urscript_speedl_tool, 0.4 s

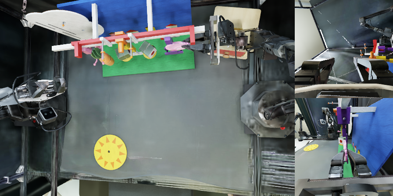R -37 697 211, -100 -1 -1, -1 -2 100, 6. L -404 536 75, 87 -48 8, 45 86 24, 40. Camera 875, -23 97 5, 97 23 0

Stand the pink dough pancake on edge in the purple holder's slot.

speedl(in_tool([-0.021, -0.006, 0.026, 0.00, 0.00, 0.00]), a=5) # right
rq_move(255) # right
speedl(in_tool([0.000, 0.000, 0.000, 0.00, 0.00, 0.00]), a=5) # left
rq_move(90) # left
